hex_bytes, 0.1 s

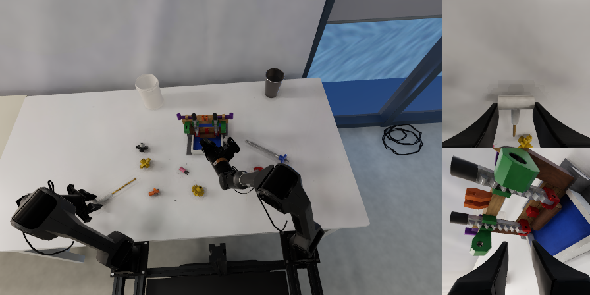R -76 874 512, -39 34 85, 47 87 -13, 27. L -509 945 294, 38 88 29, -63 1 78, 41. Camera 979, -2 87 49, 100 3 0

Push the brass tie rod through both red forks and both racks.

800800800800800800BAD7F58007E37FB802808FFF
